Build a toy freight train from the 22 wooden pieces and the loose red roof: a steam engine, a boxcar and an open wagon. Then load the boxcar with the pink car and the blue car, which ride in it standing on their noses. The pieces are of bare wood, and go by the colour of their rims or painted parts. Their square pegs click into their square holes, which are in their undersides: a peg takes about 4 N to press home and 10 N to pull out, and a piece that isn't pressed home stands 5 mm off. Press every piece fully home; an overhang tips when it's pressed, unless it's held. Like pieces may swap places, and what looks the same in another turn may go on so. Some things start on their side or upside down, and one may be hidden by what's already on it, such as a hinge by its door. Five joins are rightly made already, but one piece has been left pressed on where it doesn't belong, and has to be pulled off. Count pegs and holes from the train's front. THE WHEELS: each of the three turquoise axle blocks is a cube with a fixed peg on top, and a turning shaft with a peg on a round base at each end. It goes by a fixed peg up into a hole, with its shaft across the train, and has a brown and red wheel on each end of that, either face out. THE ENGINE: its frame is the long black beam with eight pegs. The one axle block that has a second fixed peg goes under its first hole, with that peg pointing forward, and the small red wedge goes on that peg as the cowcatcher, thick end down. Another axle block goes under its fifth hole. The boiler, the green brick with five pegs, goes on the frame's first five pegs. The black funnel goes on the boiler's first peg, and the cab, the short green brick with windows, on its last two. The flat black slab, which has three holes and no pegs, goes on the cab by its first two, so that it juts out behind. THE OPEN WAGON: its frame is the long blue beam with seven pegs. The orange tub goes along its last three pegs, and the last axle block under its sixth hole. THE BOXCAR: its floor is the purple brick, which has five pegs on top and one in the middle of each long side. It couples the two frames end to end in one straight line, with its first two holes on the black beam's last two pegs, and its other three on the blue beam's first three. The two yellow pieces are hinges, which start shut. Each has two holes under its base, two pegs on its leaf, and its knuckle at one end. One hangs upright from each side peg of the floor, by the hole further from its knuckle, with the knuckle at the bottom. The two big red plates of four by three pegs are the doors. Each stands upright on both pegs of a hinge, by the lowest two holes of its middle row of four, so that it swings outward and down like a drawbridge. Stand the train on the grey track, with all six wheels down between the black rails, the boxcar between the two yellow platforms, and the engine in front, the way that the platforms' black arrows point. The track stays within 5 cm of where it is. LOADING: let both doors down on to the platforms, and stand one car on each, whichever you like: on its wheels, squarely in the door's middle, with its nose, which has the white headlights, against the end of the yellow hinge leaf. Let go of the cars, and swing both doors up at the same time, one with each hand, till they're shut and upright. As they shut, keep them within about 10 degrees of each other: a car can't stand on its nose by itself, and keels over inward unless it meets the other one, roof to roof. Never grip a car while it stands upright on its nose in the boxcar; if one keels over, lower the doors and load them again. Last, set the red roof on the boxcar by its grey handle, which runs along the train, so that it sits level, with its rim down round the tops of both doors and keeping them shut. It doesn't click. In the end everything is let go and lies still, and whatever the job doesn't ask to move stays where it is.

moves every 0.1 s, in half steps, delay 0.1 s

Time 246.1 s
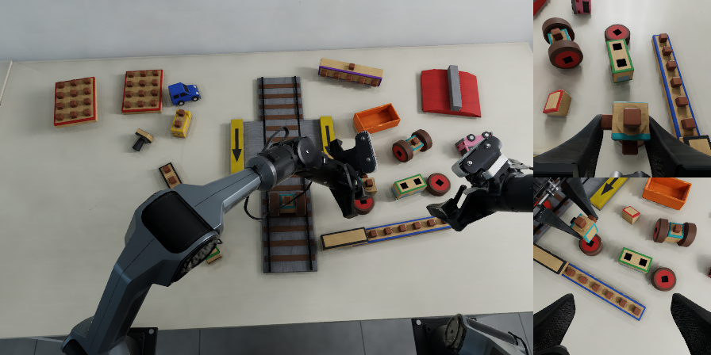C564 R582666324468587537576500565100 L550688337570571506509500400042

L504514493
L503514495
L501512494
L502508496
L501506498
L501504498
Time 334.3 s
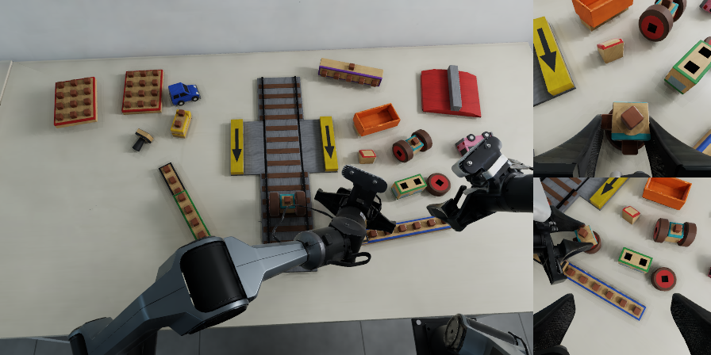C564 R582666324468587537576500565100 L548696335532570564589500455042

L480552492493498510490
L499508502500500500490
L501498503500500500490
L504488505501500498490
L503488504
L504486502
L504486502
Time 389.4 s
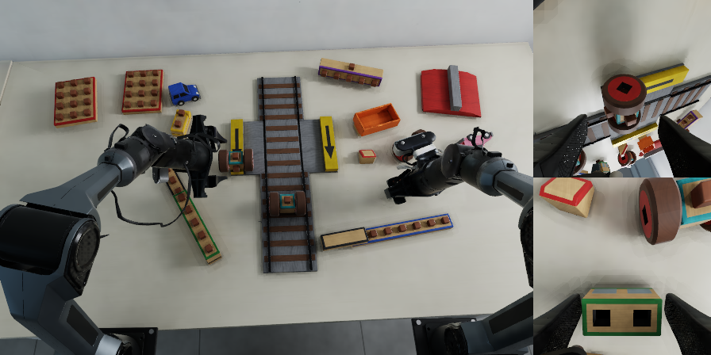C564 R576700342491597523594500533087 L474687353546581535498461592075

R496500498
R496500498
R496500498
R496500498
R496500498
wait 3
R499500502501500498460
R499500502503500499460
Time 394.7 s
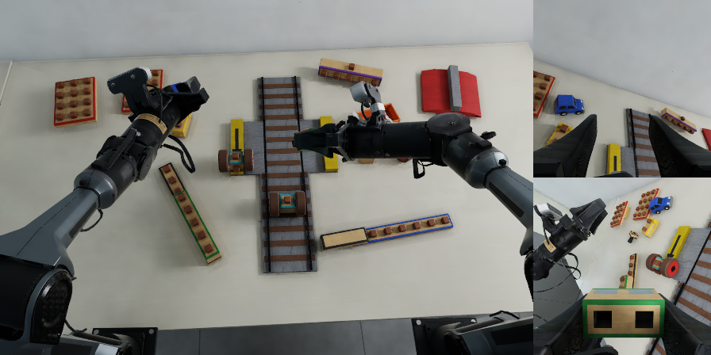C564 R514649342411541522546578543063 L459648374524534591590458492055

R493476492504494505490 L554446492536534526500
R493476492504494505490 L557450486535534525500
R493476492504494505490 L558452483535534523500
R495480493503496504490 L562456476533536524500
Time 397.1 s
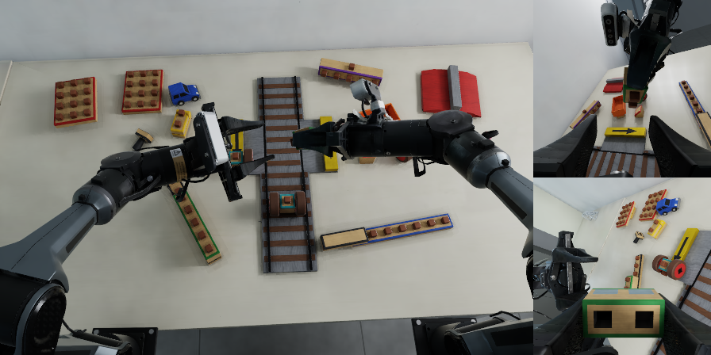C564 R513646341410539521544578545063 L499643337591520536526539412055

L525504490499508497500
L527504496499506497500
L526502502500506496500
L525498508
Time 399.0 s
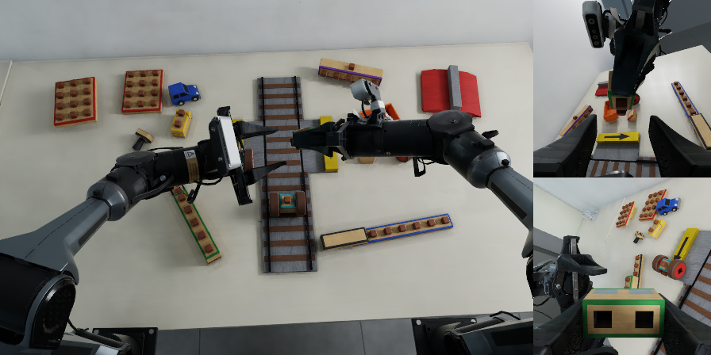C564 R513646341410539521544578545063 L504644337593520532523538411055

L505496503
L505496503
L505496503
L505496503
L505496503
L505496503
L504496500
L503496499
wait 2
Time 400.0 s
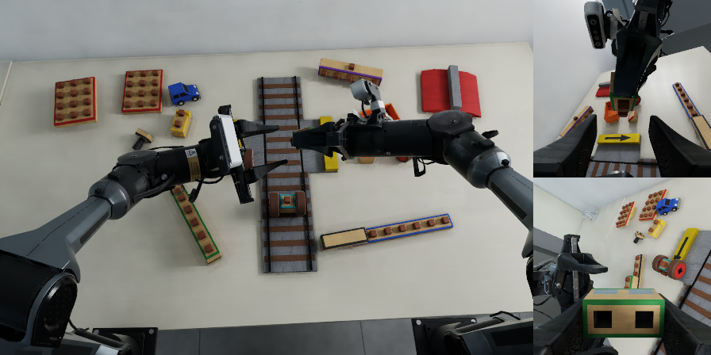C564 R513646341410539521544578545063 L505644337593519532523538411055

L519500503
L534502508
L528504508
L526506511
L525508513
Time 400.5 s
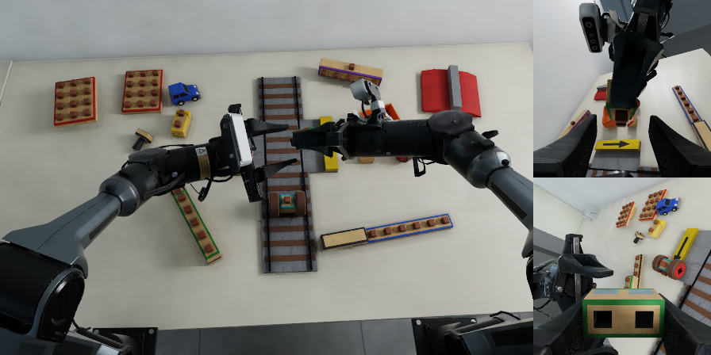C564 R513646341410539521544578545063 L510644338593519531522538410055

L525506513497498501500
L516504508
L514504507
L514504507
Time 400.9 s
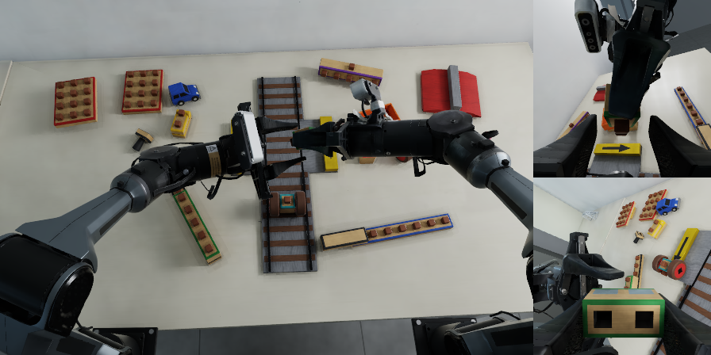C564 R513646341410539521544578545063 L513645339593519531522538410055

L516506508
L514506507
L514504507
L512504506
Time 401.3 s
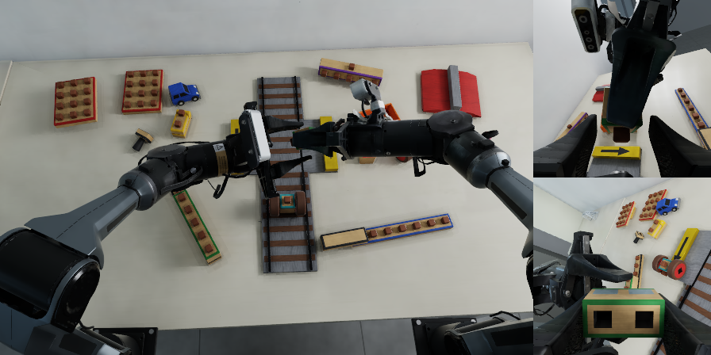C564 R513646341410539521544578545063 L516646340593519531523537410055

L508502506
L503502504
hold
hold
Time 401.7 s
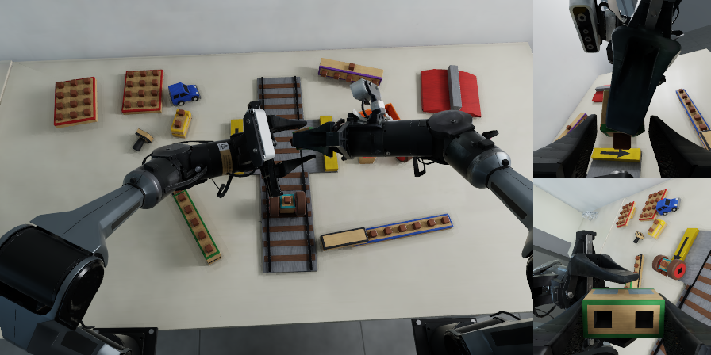C564 R513646341410539521544578545063 L517646341593519532523537410055

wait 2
L499500502502500501460
L500500500500500500460
L500500500500500500460
L500500500500500500469
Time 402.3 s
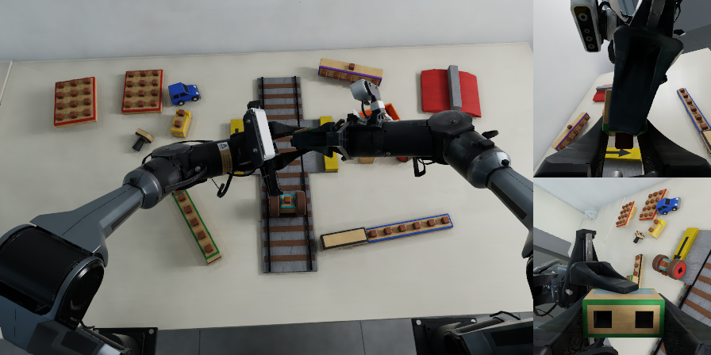C564 R513646341410539521544578545063 L516646341593519532523537410031

L500500500500500500469
L500500500500500500469
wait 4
R501500503500500500526
R501500503500500500526
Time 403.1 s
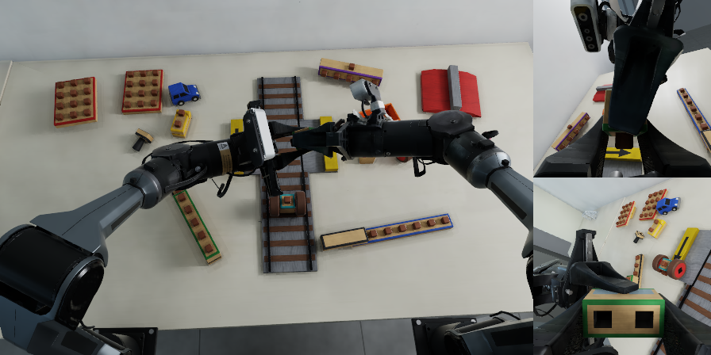C564 R513646341410539521544578545067 L516646341593519532523537410031

R501500503500500500521
hold
hold
hold
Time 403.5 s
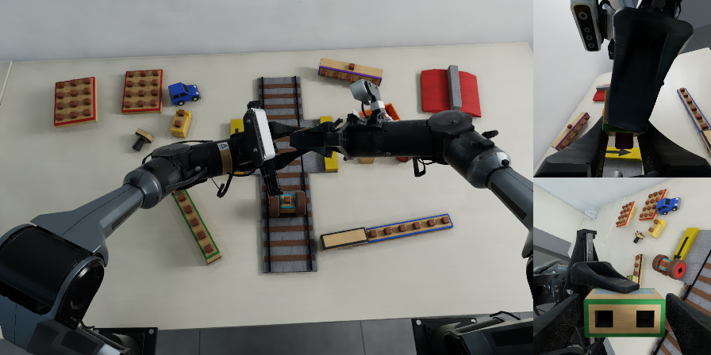C564 R513646341410539521544578545087 L516646341593520532523537410031

R520492497
R537486494
R545484492
R536490492
R531496491
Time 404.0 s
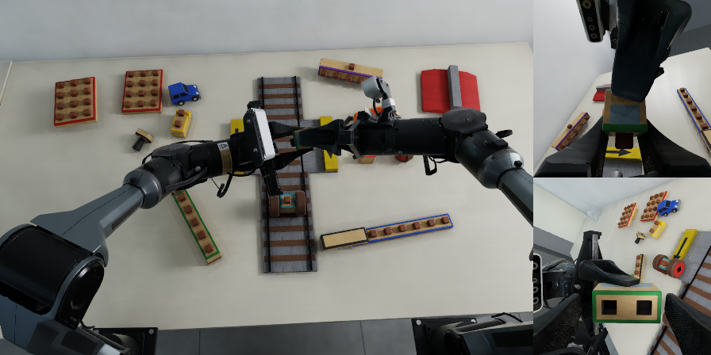C564 R518643340410537520543578546087 L516646341593520532523537410031

R530498491
R529500492
R526500493
R524500492
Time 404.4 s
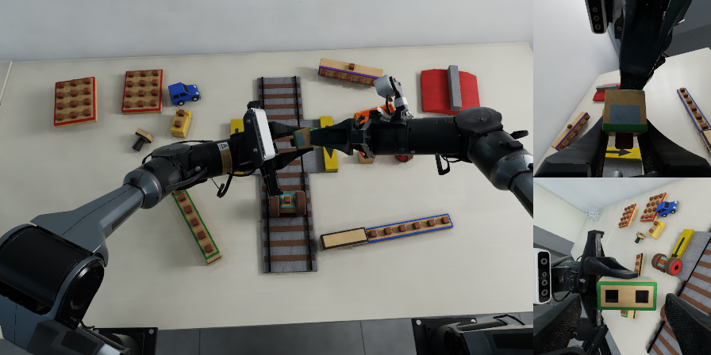C564 R522641339409537520542578546087 L516646341593520532523537410031

R522500491
R522500493
R519502494
R516504495
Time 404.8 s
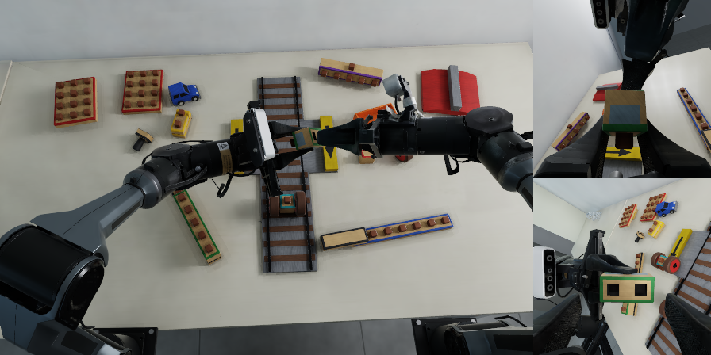C564 R524640338409537520542578546087 L516646341593520532523537410031

R511506497
R508508497
R506508497
R506508497
R505508498
R505506498
R505506498
R505506498
R505508498
R507506499
R505506498
R505506498
R505504498
R505504498
R505504498
R504506497
R504506497
R503504499
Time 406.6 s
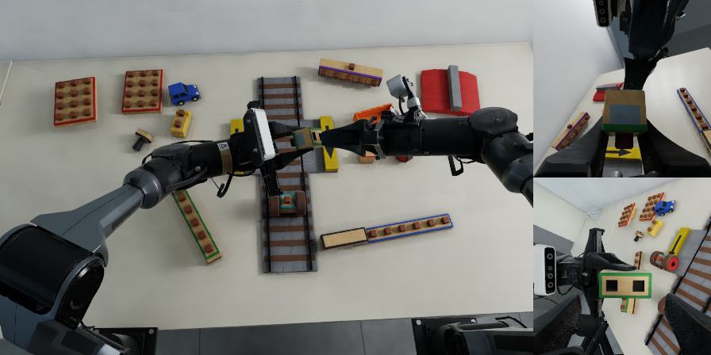C564 R525641338410538520543578545087 L516646341593520532523537410031

R503502499
R503502499
R503502499
R502504501
R504502502
R502502501
R502504501
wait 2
L495512509510496512490
R502502501498502499500 L491522518519490524490
R502502501 L484532526528486533490
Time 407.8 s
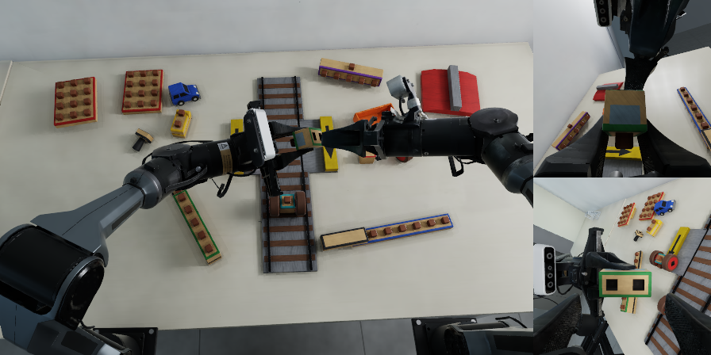C564 R525641338410538520543578545087 L516648342591524535522544413031

L478534529532484539490
R506532501496504487500 L473532526530484538490
R510564498490508475500 L470532523526484536490
R509568500490508472500 L476526517518488530490
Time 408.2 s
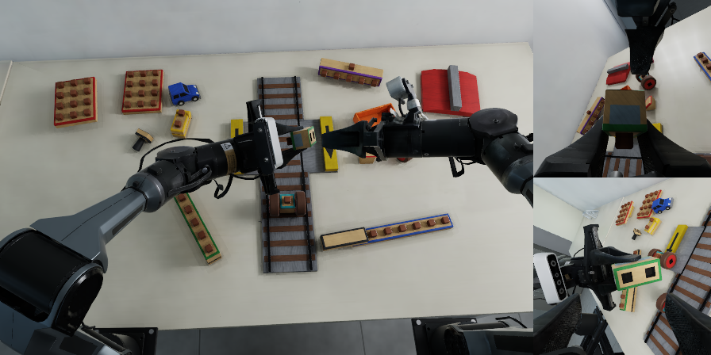C564 R526644338412543521548577542087 L513652346583533545518560422031

R512574499490508468500 L472526515518490530490
R516580499492510464500 L469526516519490532490
R516570499493508470500 L473522513517490529490
R521572502494510468500 L469524513516490531490
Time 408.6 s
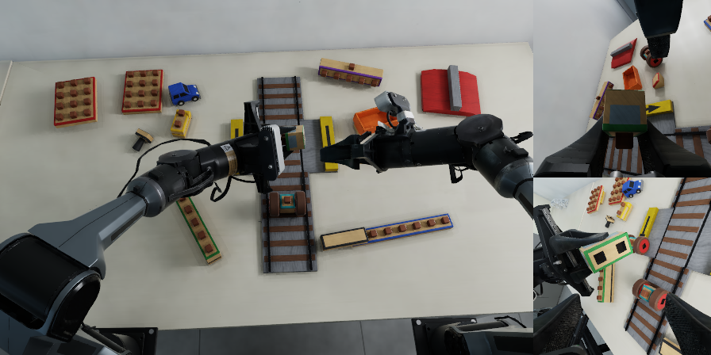C564 R529656337422559521563569536087 L510656348575540552511571430031

R528576503497510462500 L464526513516490535490
R522564505498508470500 L469522509512492529490
R529566508502510465500 L464524508514492534490
R536572509505510460500 L458526508516492540490
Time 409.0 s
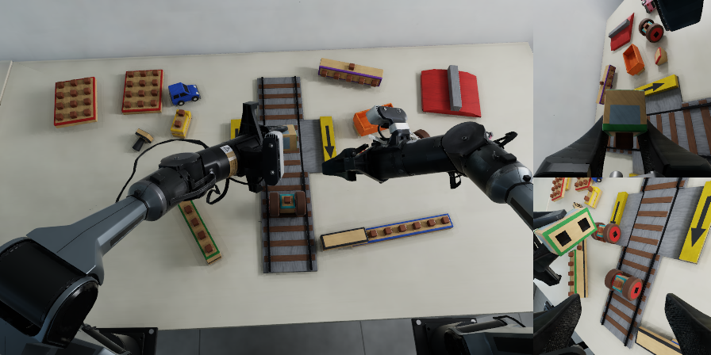C564 R533666336434572523575558532087 L506659350566547558502577436031

R528558508504508471500 L466520505511494531490
R531554514509508469500 L460522504512494533490
R536556518515508463500 L455524504512494538490
R538556526522506457500 L446526504514494548490
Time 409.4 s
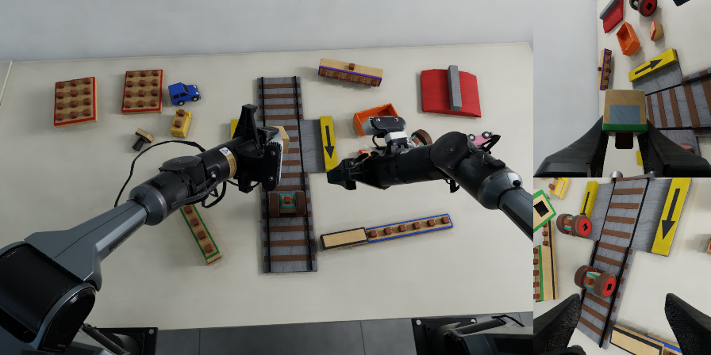C564 R539676337453583530587538531087 L500663351554555564486581443031

R537552533526506457500 L440526503513494549490
R525538538534500464500 L436524498512494551490
R514526539539496468500 L435522496510496555490
R494512537542490475500 L434520493509498556490
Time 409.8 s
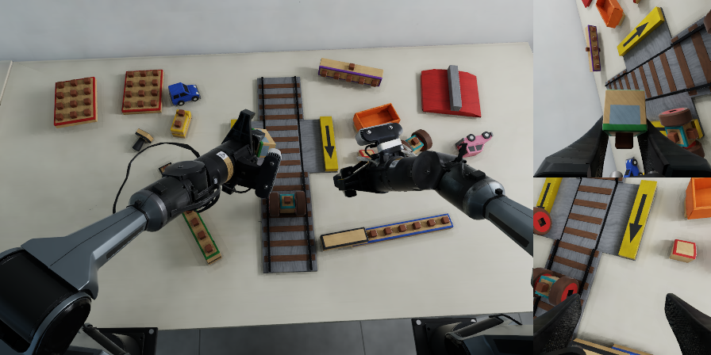C564 R544681341469585542592516535087 L492666351539561569469579447031

R479502536543484482500 L431520489507498556490
R458492530543478491500 L430518487504498554490
R442486522545472496500 L429516486502498553490
R425482506541466503500 L426512482502500557490
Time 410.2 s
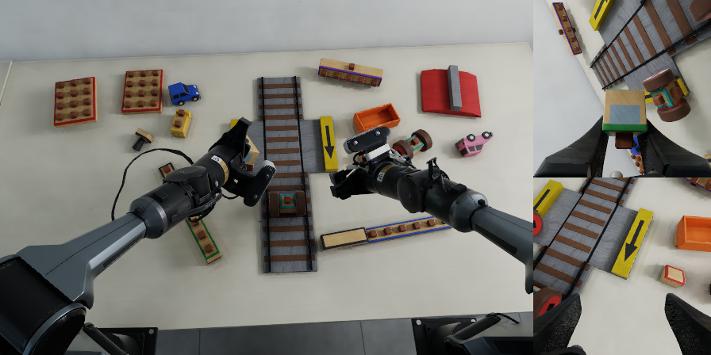C564 R539681345470576558589499546087 L483668350521568571447569450031

R415480494537464508500 L426512478498500555490
R410480478529462513500 L427510476498498553490
R408482468523460516500 L430508475496500552490
R427488471515468515500 L443506480496498538490
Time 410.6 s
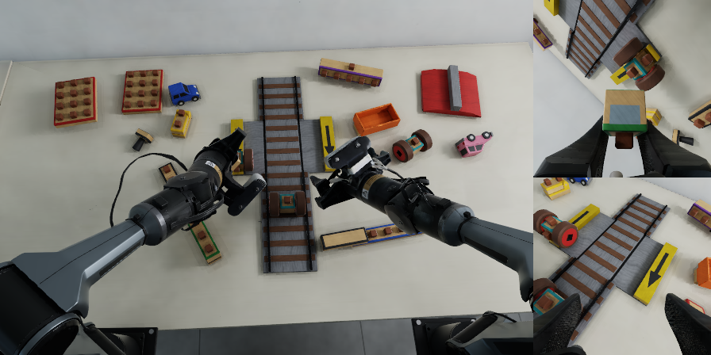C564 R527678342456564563578493562087 L474670347503571570430551451031

R430490462511468514500 L446504479494500537490
R426492451508466515500 L443502475493500539490
R432494454506468514500 L447502477492500537490
R432494445503466515500 L444500473491500538490
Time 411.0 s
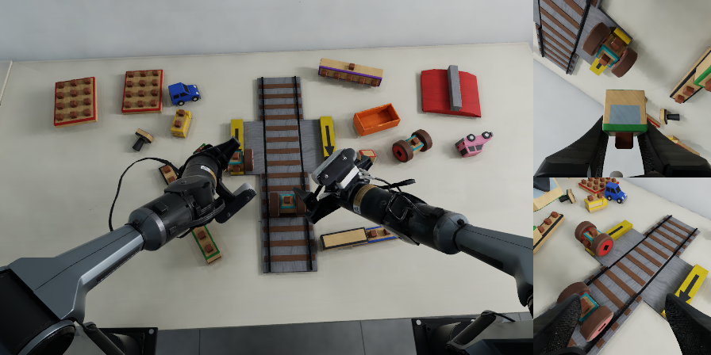C564 R517676336442557557567494574087 L467670344490573568421536450031

R432494436502464517500 L441500470490500542490
R442496443500470513500 L447500472492500537490
R449498447498472512500 L440500467488500541490
R455500448498474512500 L436500463485500546490
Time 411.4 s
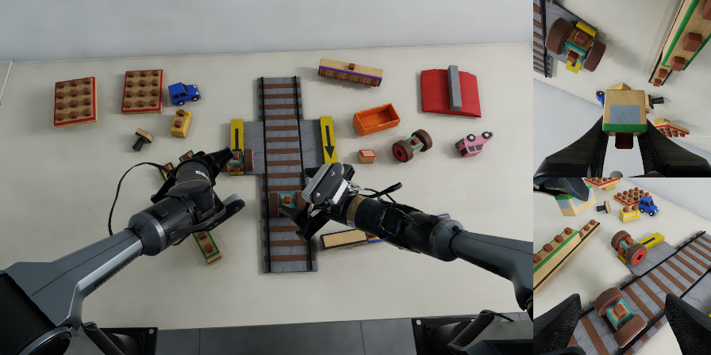C564 R509675328429552547554497584087 L460670339476573564415517450031

R467502460497480510500 L448518462489500539490
R475502474499488506500 L463532467492500528490
R485500485498494504500 L477540475496498516490
R488502489498496504500 L481536484500498513490
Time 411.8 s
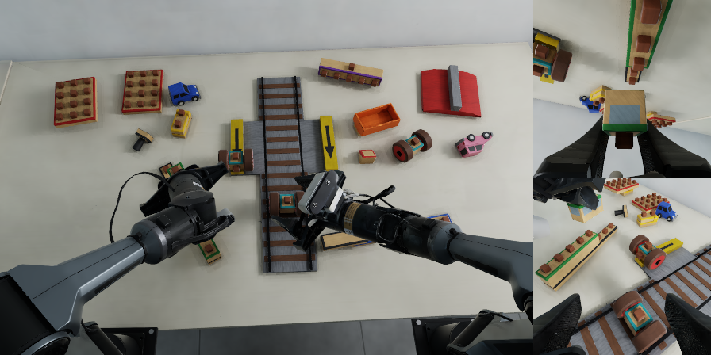C564 R507675324426551543549499587087 L456674334468573560414504450031

R490502493 L485526490501500512490
R490502493 L488522494500500509490
R490502493 L491518495501500507490
R490502493 L493520496501500507490
